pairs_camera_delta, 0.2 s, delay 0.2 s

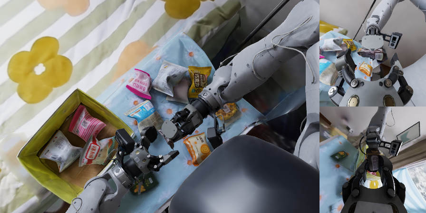R 26 91 923, -74 66 -12, -38 -57 -73, 29. L 20 97 923, 75 -65 12, 54 50 -68, 104. Camera 1179, 0 -18 -98

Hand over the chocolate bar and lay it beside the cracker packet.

R: position x=+0 y=+0 z=+0 rotation rx=+0.0 ry=+0.0 rz=-0.1 grip=-5 | L: position x=+3 y=-3 z=+1 rotation rx=+0.4 ry=-0.2 rz=+0.1 grip=-5
